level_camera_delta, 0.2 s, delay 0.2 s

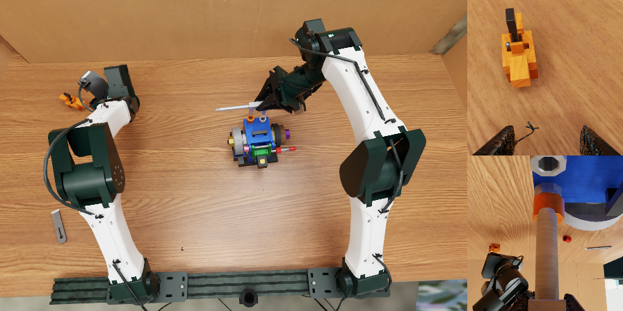R 72 584 371, -72 69 -10, 14 1 -99, 14. L -419 714 466, -75 53 39, 48 4 87, 34. Camera 785, 1 93 37, 100 -1 0

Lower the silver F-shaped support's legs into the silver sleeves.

R500500500500500500486 L480506499506486503501
